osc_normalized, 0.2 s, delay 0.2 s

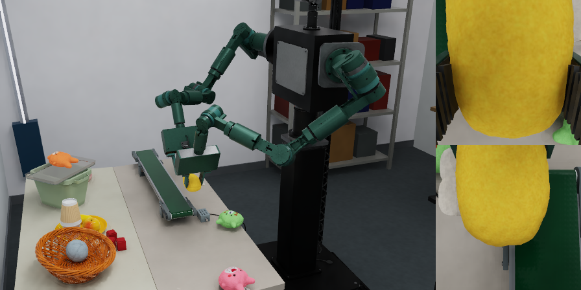R 463 12 194, 0 50 -86, 100 0 -1, 80. L 460 78 169, 0 -43 -90, -100 0 0, 49. Camera 952 1674 927, -33 -88 -34, -94 35 0

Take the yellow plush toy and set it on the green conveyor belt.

[-0.007, 0.027, -0.047, 0.000, 0.000, 0.000, -0.86, 0.000, 0.000, 0.000, 0.000, 0.000, 0.000, -0.13]
